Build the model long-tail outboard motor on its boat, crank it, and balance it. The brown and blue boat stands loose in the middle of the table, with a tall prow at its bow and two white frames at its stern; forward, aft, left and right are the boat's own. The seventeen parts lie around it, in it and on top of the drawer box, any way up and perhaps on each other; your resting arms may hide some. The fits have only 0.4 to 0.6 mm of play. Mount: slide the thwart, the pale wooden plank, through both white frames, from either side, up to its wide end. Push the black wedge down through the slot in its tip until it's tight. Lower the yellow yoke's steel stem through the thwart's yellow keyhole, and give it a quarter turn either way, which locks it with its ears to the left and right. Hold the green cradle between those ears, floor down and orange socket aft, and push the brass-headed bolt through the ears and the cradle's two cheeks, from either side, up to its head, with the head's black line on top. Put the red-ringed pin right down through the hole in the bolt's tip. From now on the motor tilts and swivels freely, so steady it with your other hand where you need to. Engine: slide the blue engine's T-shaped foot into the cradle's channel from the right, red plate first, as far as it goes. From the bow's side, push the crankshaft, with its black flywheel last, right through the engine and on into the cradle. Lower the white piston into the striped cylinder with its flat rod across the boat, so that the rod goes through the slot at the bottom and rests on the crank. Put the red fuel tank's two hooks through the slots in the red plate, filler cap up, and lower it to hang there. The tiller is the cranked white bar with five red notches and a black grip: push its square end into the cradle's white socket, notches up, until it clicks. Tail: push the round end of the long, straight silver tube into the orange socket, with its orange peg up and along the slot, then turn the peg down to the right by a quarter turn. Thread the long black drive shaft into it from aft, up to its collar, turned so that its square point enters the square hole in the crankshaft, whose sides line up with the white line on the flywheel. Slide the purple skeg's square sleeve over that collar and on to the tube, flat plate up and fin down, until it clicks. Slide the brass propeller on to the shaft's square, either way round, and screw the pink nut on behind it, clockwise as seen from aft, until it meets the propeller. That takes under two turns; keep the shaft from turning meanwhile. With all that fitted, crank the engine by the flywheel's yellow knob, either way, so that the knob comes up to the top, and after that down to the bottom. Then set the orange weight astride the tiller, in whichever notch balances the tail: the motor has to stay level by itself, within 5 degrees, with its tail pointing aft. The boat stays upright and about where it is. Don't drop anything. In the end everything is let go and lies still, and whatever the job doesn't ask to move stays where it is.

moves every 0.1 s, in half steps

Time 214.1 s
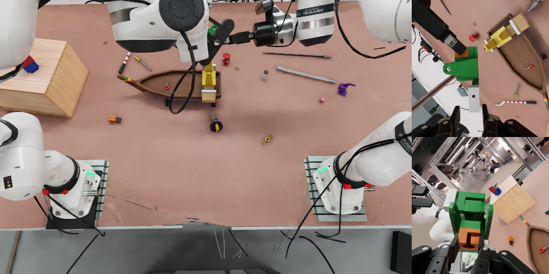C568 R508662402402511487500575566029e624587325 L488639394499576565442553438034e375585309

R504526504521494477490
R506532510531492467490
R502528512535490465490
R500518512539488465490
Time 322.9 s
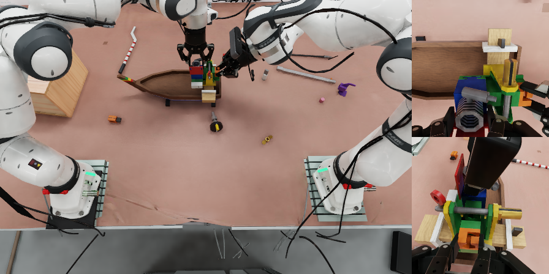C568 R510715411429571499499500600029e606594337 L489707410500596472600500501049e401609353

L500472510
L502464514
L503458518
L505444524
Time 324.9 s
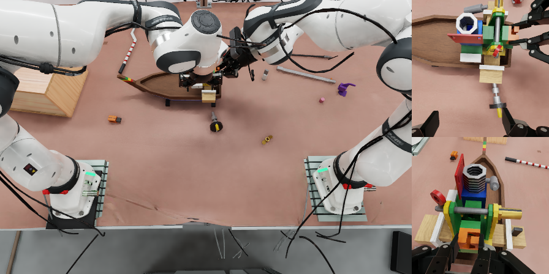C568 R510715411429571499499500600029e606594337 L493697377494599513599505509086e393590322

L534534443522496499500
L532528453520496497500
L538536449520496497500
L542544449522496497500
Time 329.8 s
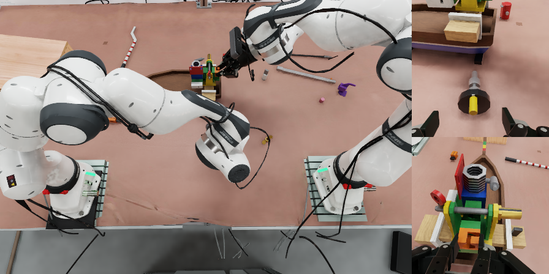C568 R510715411429571499499500600029e606594337 L510741358486570570598501518086e429615322

L501550520
L503548516
L504544512
L506540512
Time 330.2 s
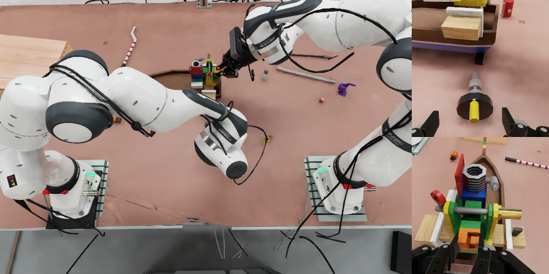C568 R510715411429571499499500600029e606594337 L509745361486570570598501518086e430616324

L506538512
L508536510
L508536510
L508536510
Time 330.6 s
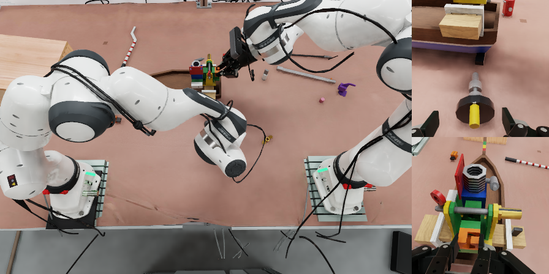C568 R510715411429571499499500600029e606594337 L508747363486570570598501518086e431617324

L508534508
L510532506
L510528502
L512526500
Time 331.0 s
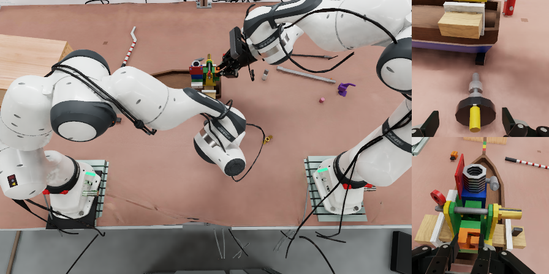C568 R510715411429571499499500600029e606594337 L508748364486570570598501518086e431618325

L512524500
L512524500
L510522500
L508516502
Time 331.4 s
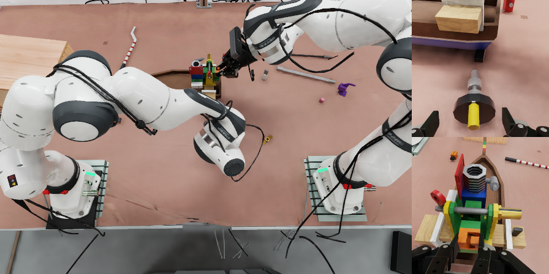C568 R510715411429571499499500600029e606594337 L508750364487571570598501518086e431619325

L508510502
L508502502
L504498500
L502496500
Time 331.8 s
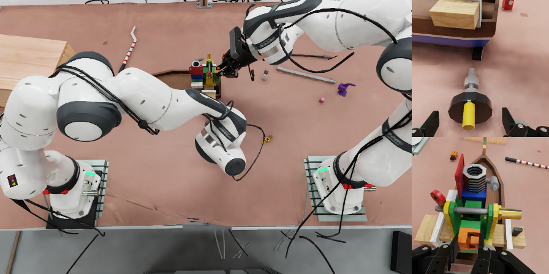C568 R510715411429571499499500600029e606594337 L510751364487571569598500518086e432620326

L498496500
L498496498
L498498498
L498498498
L498498498
L498498498
L498498498
L498498498
L498498498500500500460
L498498498500500500460
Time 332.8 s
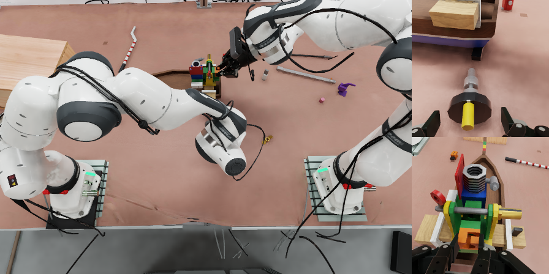C568 R510715411429571499499500600029e606594337 L510751364487571569598500518076e432620326

L498498498500500500460
L498498498500500500460
L496498500500500500460
L496498500500500500460
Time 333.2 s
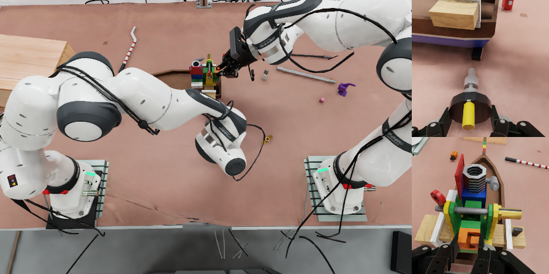C568 R510715411429571499499500600029e606594337 L510751364487571569598500518056e432620326

L496498500500500500460
L496498500
L496498500
L496498500
L496498500
L496498500
L496498500
L496498500
L498498500
L498498500
hold
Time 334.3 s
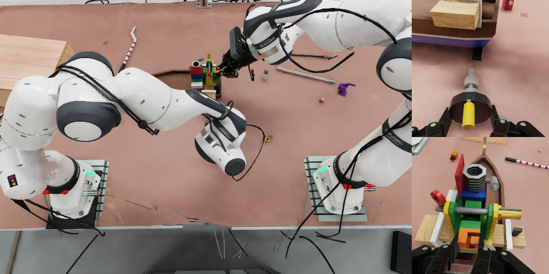C568 R510715411429571499499500600029e606594337 L509751364487571569598500518056e432620326

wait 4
L502488500
L502478500
L502462500
L500448500
L486432498496498502490
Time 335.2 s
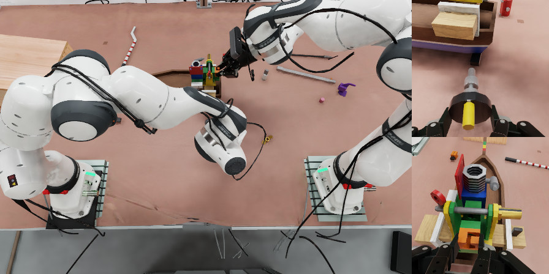C568 R510715411429571499499500600029e606594337 L510746365489570570598498518056e430617325

L472422495494494504490
L442430498490486508490
L416442499486478510490
L426464499488482510490
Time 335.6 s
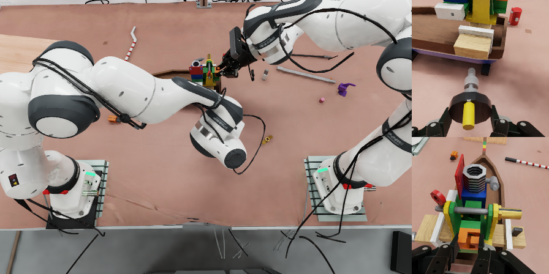C568 R510715411429571499499500600029e606594337 L504737365484573567597499525056e424610324

L420472499486480510490
L416476497486478510490
L432482494488482508490
L428476495486482508490
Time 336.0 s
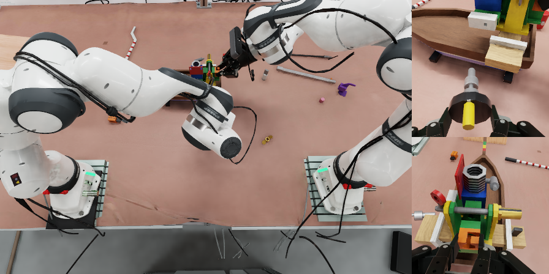C568 R510715411429571499499500600029e606594337 L494734365475576561594502535056e418605325

L420470493484478507490
L436472494486482508490
L428468493484480507490
L422466491484478507490
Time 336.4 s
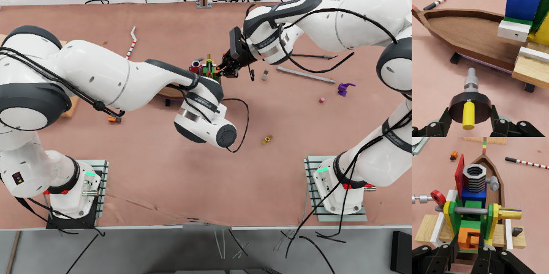C568 R510715411429571499499500600029e606594337 L483731366468578553589506545056e413600324

L426468489484478507490
L420464487482476507490
L417462483480474505490
L417462481480472505490
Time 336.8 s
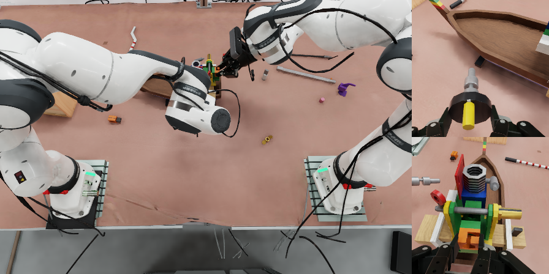C568 R510715411429571499499500600029e606594337 L471727365459581542582512557056e406596323

L415460479480472505490
L413458477478470505490
L421460475480472503490
L421458475478470501490
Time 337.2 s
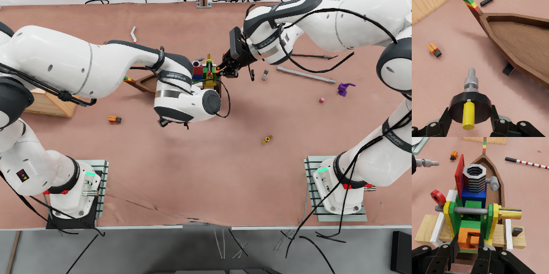C568 R510715411429571499499500600029e606594337 L458722363451583527570519568056e398592320

L419458471478466501490
L433462476480472501490
L433460474478468501490
L431458470474464499490
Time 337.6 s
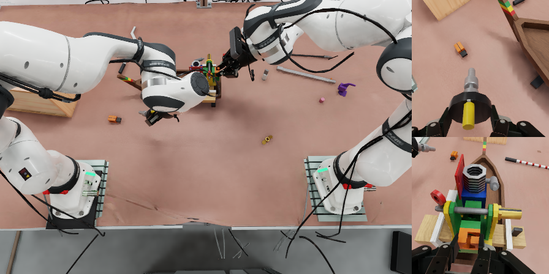C568 R510715411429571499499500600029e606594337 L445718359447584511556526578056e391589317

L451466474478472499490
L449464474478470497490
L447462468476466497490
L443458462474460495490
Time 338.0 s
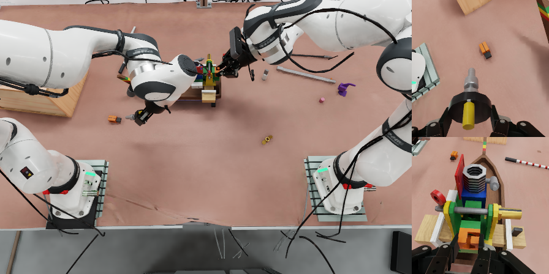C568 R510715411429571499499500600029e606594337 L436714356446584493540533585056e386587314

L443456464472456495490
L451456464472454493490
L461456465472452491490
L471458465474452491490
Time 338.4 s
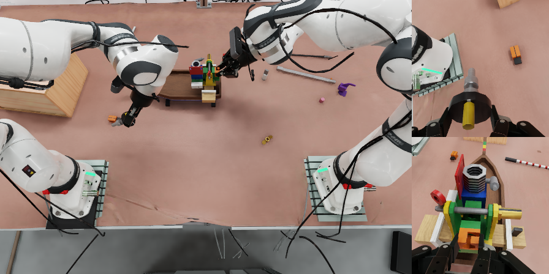C568 R510715411429571499499500600029e606594337 L426709351451582470518543589056e380586312

L477460467474452491490
L487460470474452491490
L493462474476450491490
L503462478476450491490
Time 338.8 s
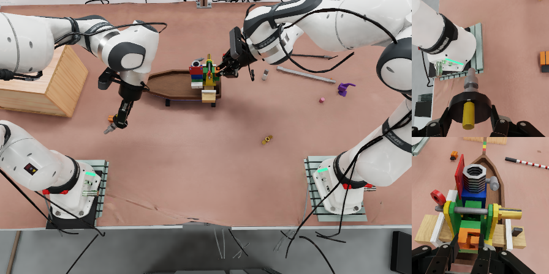C568 R510715411429571499499500600029e606594337 L421705347463578450497553585056e376585310

L509464480478448489490
L515464485478448489490
L520466489478448489490
L520470493484462491490
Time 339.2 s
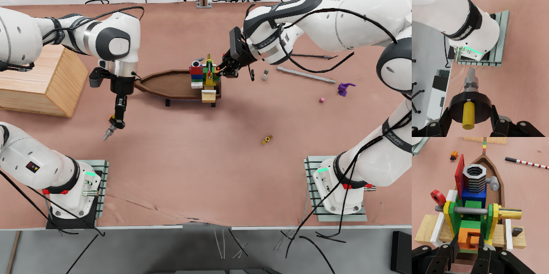C568 R510715411429571499499500600029e606594337 L421702345478574436480560577056e374585310

L520476497490478494490
L520480497496490494490
L522480497496494494490
L522482497498496494490
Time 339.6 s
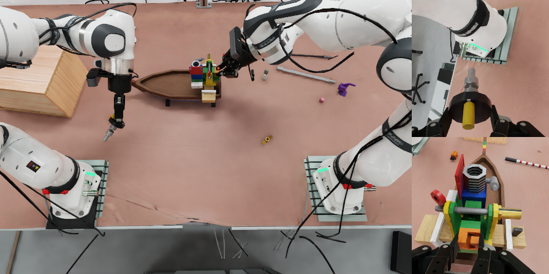C568 R510715411429571499499500600029e606594337 L421701345484572433474563573056e374585311

L520482497498496496490
L516484499
L512488500
L510492504
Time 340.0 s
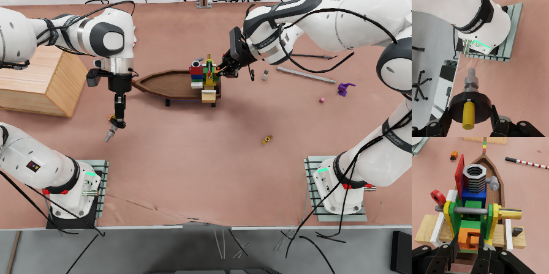C568 R510715411429571499499500600029e606594337 L422700344487572432474563573056e373585310

L508496504
L506498504
L504500502
hold
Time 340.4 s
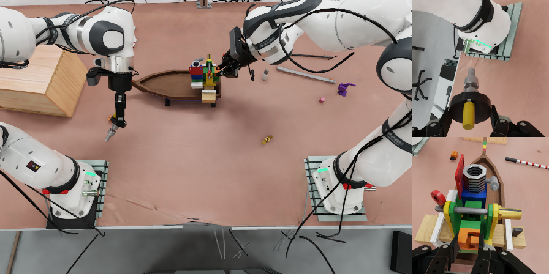C568 R510715411429571499499500600029e606594337 L423699344487572432474563573056e373585309

hold
hold
L500504502
L500504502
L500504502
L500504502
L500504502
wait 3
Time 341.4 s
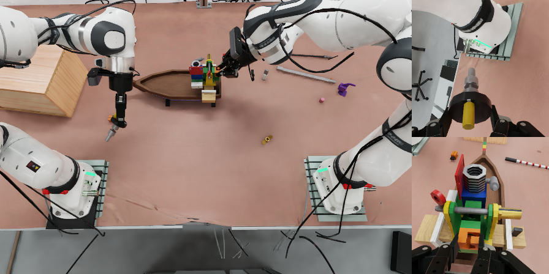C568 R510715411429571499499500600029e606594337 L423699344487572432474564572056e373585310

L506494504494486498490
L510490504488470496490
L516486509484456493490
L515486515482448491490
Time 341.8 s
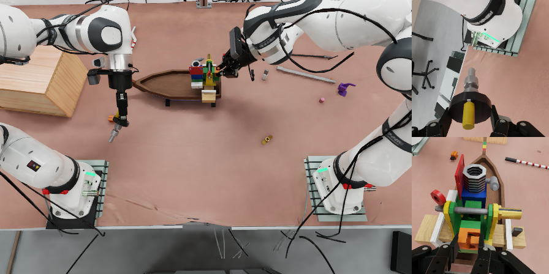C568 R510715411429571499499500600029e606594337 L426698345497569427465567565056e373585312

L519488521482446491490
L523490521482446491490
L525494521482446491490
L527496521482446491490
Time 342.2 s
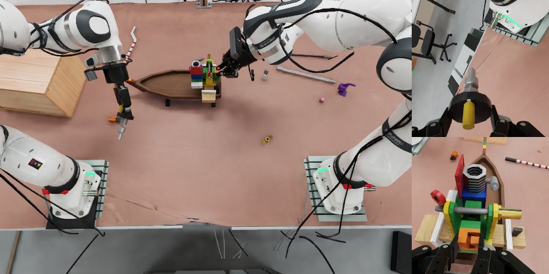C568 R510715411429571499499500600029e606594337 L430696349517563424454573550056e373585314

L529500527484444491490
L531504533486444492490
L533508541486444492490
L534510545488444492490
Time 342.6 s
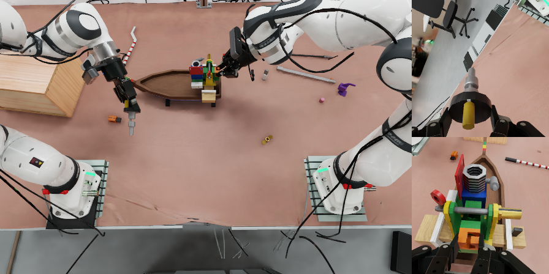C568 R510715411429571499499500600029e606594337 L436695354540555426447579530056e372585316

L534512549488444492490
L532514553488442492490
L530516557488442492490
L528516561488442492490
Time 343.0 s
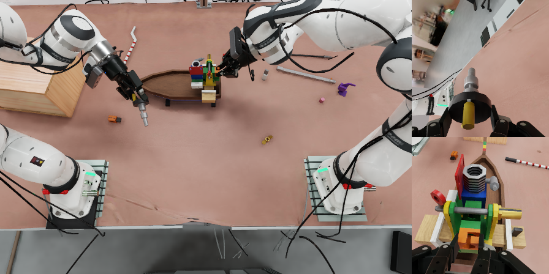C568 R510715411429571499499500600029e606594337 L444695364564546439445584506056e372586319

L526518563488444492490
L524520567488444492490
L522524569490442492490
L518526571490442492490
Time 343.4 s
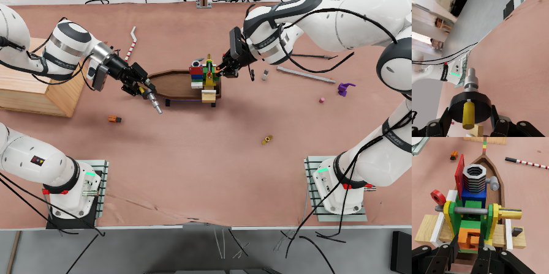C568 R510715411429571499499500600029e606594337 L449697374579540454450586489056e372586321

L514528569490442492490
L510530568490444492490
L506532570490444494490
L502534570492444494490
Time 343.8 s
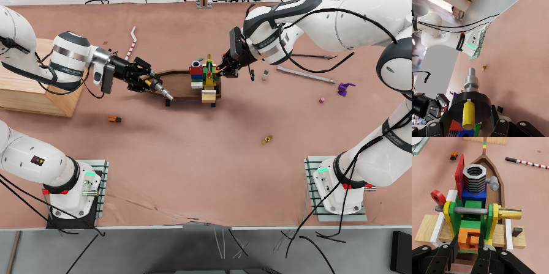C568 R510715411429571499499500600029e606594337 L453700386591533476461587470056e373587324

L500538568494444494490
L498540564496446494490
L496544558496448494490
L494546554498448496490
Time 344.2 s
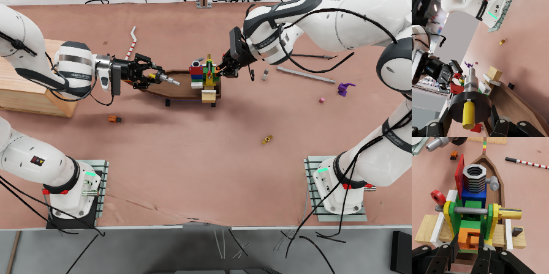C568 R510715411429571499499500600029e606594337 L455704400596526505479587455056e376588329

L490548552498446496490
L486550548498446498490
L485540523500464500490
L487538518500468502490
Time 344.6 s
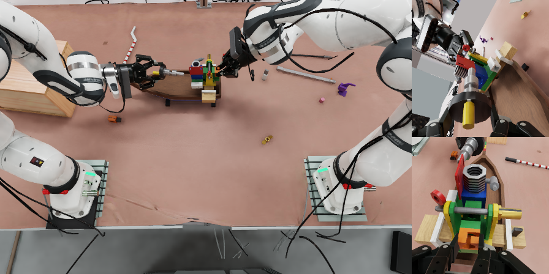C568 R510715411429571499499500600029e606594337 L456709409593523528495586449056e379590333

L487534520500470502490
L487532520500468502490
L490528506500478504490
L494526496502488506490
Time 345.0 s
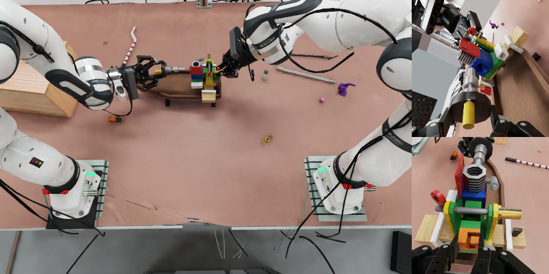C568 R510715411429571499499500600029e606594337 L456712414589521540504585448056e381591335

L498522490502494506490
L500520490504494506490
L504518492504496506490
L508518492504496506490
